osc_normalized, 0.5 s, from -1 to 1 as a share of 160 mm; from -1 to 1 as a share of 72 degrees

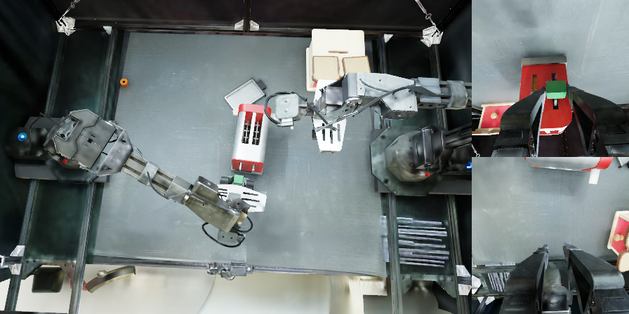R -2 -170 259, 0 9 -100, 100 -1 0, 17. L -88 7 99, 51 -6 -86, 11 99 0, 23. Camera -277 1 1035, 26 2 -97, 4 -100 -1

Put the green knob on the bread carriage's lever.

[0.000, 0.000, 0.000, 0.000, 0.000, 0.000, 0.47, 0.007, -0.003, 0.000, 0.000, 0.000, 0.000, 1.00]
